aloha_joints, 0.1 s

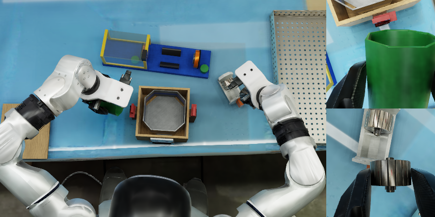R joints -88 -67 90 17 67 46 28, 359 -214 82, 34 18 -92, 68 -73 11, 35. L joints -104 73 -91 -3 -36 21 -76, 276 130 162, -6 -26 -96, -97 24 0, 52. Camera 81 -17 955, 24 2 -97, 10 -99 0
[-1.822, 1.269, -1.596, -0.050, -0.636, 0.366, -1.319, 0.61, -1.544, -1.171, 1.570, 0.300, 1.176, 0.805, 0.495, 0.42]

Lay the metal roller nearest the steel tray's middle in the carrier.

[-1.822, 1.269, -1.596, -0.050, -0.636, 0.366, -1.319, 0.48, -1.557, -1.103, 1.517, 0.374, 1.291, 0.890, 0.432, 0.00]
